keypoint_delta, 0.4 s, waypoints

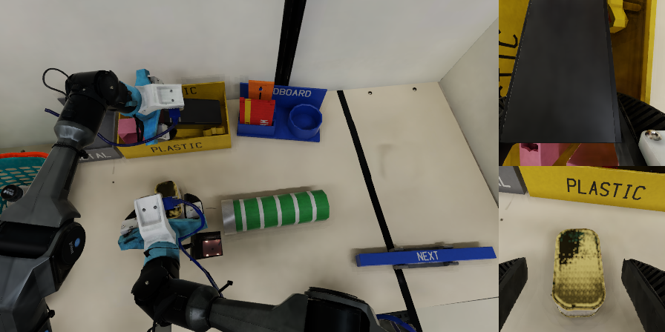R -171 632 191, -21 62 76, 97 0 26, 85. L -187 617 420, 26 89 38, 13 36 -92, 66. Camera 706, 2 91 42, 100 -2 0

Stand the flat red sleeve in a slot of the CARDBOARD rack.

R500500500504500501496500499 L498496499493486537504515463
